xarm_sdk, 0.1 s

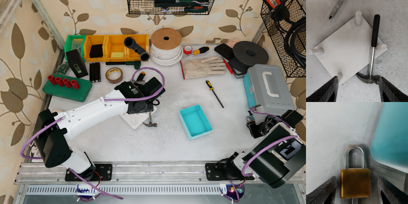R 210 -453 20, 55 -1 -84, 27 -94 19, 46. L 253 71 148, 42 4 -90, 10 -99 0, 47. Camera -114 -4 840, 49 3 -87, 0 -100 -4
right.set_servo_cartesian([209.9, -453.4, 19.6, 167.3, -31.0, 22.4])
right.set_gripper_position(425)
left.set_servo_cartesian([252.6, 71.2, 148.0, -180.0, -25.2, 5.9])
left.set_gripper_position(434)

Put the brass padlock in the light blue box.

right.set_servo_cartesian([208.2, -454.7, 18.6, 167.0, -30.3, 22.5])
right.set_gripper_position(429)
left.set_servo_cartesian([245.2, 28.5, 121.2, -180.8, -23.0, 1.6])
left.set_gripper_position(444)
